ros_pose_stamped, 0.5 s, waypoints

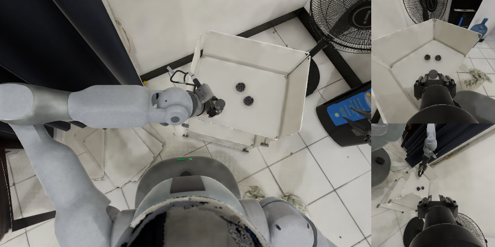R 257 -431 776, 74 51 -45, 56 -9 82, 30. L 384 -139 544, 28 -56 -78, -89 -46 1, 39. Camera 136 5 1243, 24 -1 -97, -4 -100 0
right_pose: {position: {x: 0.2566, y: -0.4307, z: 0.7760}, orientation: {x: 0.538, y: 0.659, z: 0.504, w: 0.147}}
right_gripper: {position: 0.0297}
left_pose: {position: {x: 0.3841, y: -0.1386, z: 0.5441}, orientation: {x: 0.805, y: -0.491, z: 0.283, w: 0.176}}
left_gripper: {position: 0.0387}

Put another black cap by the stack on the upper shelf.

right_pose: {position: {x: 0.2565, y: -0.4306, z: 0.7760}, orientation: {x: 0.538, y: 0.659, z: 0.504, w: 0.148}}
left_pose: {position: {x: 0.4945, y: -0.1711, z: 0.5161}, orientation: {x: 0.850, y: -0.420, z: 0.286, w: 0.140}}
left_gripper: {position: 0.0274}
